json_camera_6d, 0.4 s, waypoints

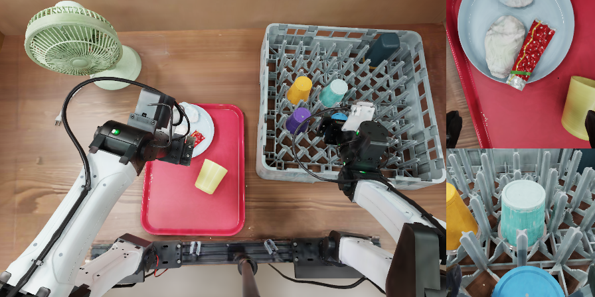R 333 -90 728, 13 -70 70, 99 13 -5, 90. L -131 -8 649, 8 0 100, 97 21 -8, 93. Camera 783, -1 -30 -96
{"right": {"position": [0.333, -0.090, 0.728], "rotation": [0.059, -0.702, -0.710, 0.990, 0.132, -0.049], "gripper": 0.090}, "left": {"position": [-0.131, -0.008, 0.649], "rotation": [0.212, -0.977, -0.019, 0.974, 0.212, -0.075], "gripper": 0.093}}

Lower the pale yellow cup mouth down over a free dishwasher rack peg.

{"right": {"position": [0.333, -0.089, 0.729], "rotation": [0.059, -0.698, -0.714, 0.989, 0.139, -0.054], "gripper": 0.092}, "left": {"position": [-0.141, -0.015, 0.650], "rotation": [0.240, -0.970, -0.028, 0.968, 0.241, -0.072], "gripper": 0.094}}
